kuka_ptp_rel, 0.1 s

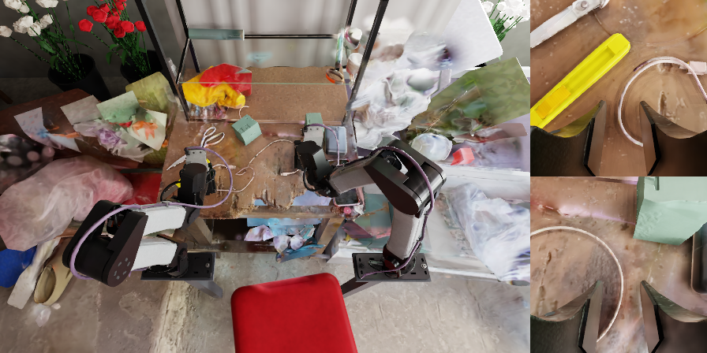R joints 42 109 43 36 33 17, 379 -78 27, 91 9 -42, 10 -100 1, 39. L joints -20 72 10 29 -20 -13, 285 259 21, 86 5 -51, 6 -100 1, 34. Camera -164 37 855, 48 2 -88, 1 -100 -2

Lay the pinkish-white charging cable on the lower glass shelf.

R: PTP_REL {A1 -0.02, A2 0.35, A3 -0.16, A4 0.59, A5 -0.01, A6 -0.01}
R: GRIP(33.9)
L: PTP_REL {A1 -0.01, A2 0.52, A3 -0.02, A4 0.71, A5 -0.01, A6 0.01}
L: GRIP(34.3)
